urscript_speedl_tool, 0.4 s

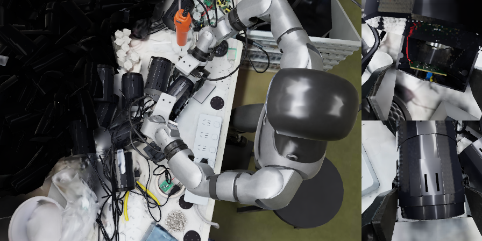R 11 984 343, -42 69 -59, -77 7 63, 69. L -58 1032 242, 9 93 36, 92 5 -38, 73. Camera 1061, 0 97 22, 100 0 0

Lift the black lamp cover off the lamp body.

speedl(in_tool([-0.018, -0.003, -0.044, 0.00, 0.00, 0.00]), a=5) # right
rq_move(70) # right
speedl(in_tool([0.000, 0.000, 0.000, 0.00, 0.00, 0.00]), a=5) # left
rq_move(0) # left
